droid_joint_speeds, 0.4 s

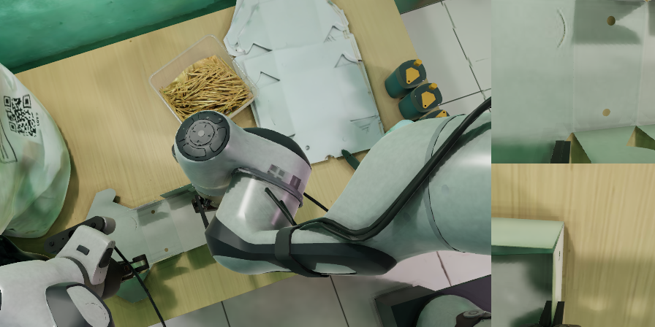R joints 4 28 37 -126 -16 139 44, 371 50 49, -18 -2 -98, 13 -99 -1, 3. L joints -37 -5 33 -169 -38 158 27, 295 257 47, -5 -28 -96, 10 -96 28, 1. Camera 316 32 869, 15 -4 -99, -28 -96 0

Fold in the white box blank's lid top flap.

[0.00, 0.00, 0.00, 0.00, 0.00, 0.00, 0.00, 1.00, 0.15, -0.26, -0.23, -0.05, 0.36, -0.10, -0.46, 1.00]
